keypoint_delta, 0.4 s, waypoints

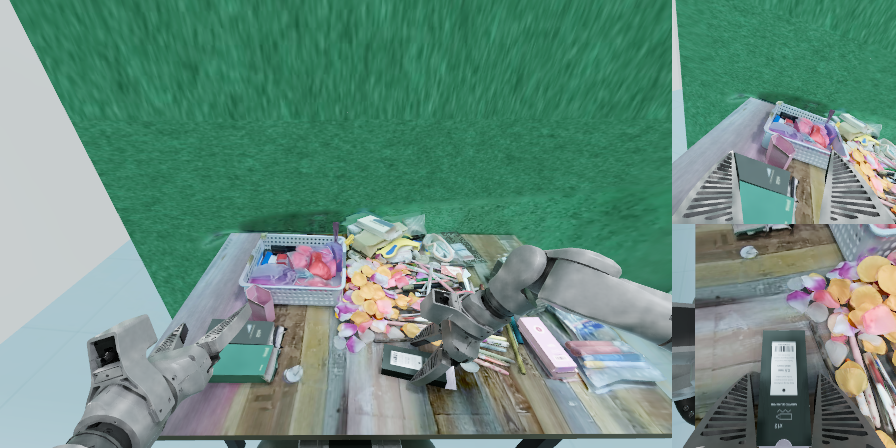R 184 605 353, -41 91 10, 23 0 97, 84. L -226 424 327, 2 39 92, 95 -30 11, 119. Base. Camera 638, 0 54 84, 100 0 0

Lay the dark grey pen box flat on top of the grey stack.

R500502498501500505499500495 L500500500 B500500500
